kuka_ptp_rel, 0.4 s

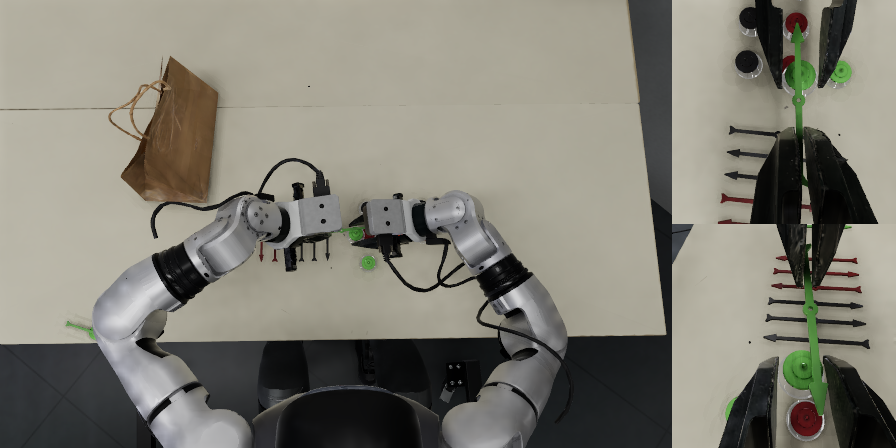R joints -50 -42 41 12 26 15 67, 277 -27 55, -8 81 -58, 100 9 -1, 23. L joints -75 53 -59 -10 -46 51 -44, 277 22 86, 4 -58 -82, -99 -10 2, 3. Camera 149 7 860, 18 0 -98, -2 -100 0

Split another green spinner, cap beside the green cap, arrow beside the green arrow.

R: PTP_REL {A1 14.71, A2 -9.76, A3 -7.60, A4 -20.31, A5 7.12, A6 11.32, A7 -17.58}
R: GRIP(0.0)
L: PTP_REL {A1 10.36, A2 10.40, A3 8.55, A4 -9.43, A5 -11.04, A6 5.05, A7 14.74}
L: GRIP(0.0)
